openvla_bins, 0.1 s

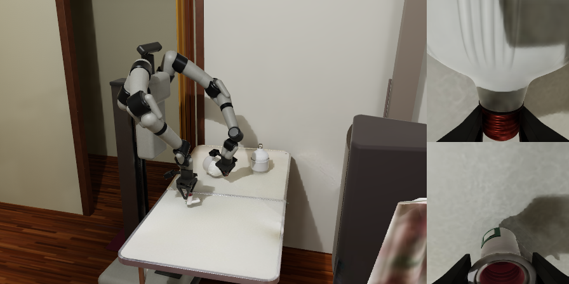R -119 243 1811, 0 94 35, 34 -33 88, 46. L 67 163 2064, 0 71 70, 70 -50 50, 26. Camera 914, 0 -94 -34

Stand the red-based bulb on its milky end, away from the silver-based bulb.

128 127 128 128 128 128 0 128 127 128 128 128 128 0
